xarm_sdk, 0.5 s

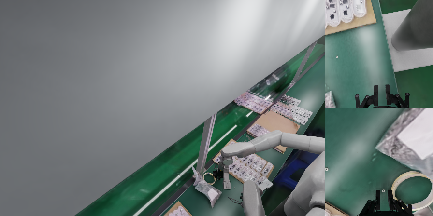R 420 82 21, 0 0 -100, 71 70 0, 15. L 199 136 89, -6 -34 -94, -98 18 0, 15. Camera 223 781 1139, 59 -52 -62, -66 -75 0
right.set_servo_cartesian([419.6, 82.3, 21.2, 179.9, -0.1, 134.6])
right.set_gripper_position(182)
left.set_servo_cartesian([199.3, 136.2, 88.8, -179.8, -20.0, -100.6])
left.set_gripper_position(177)

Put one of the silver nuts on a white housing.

right.set_servo_cartesian([417.7, 83.4, 12.5, 180.1, -0.2, 134.7])
right.set_gripper_position(170)
left.set_servo_cartesian([199.2, 136.3, 88.8, -179.8, -20.1, -100.6])
left.set_gripper_position(176)
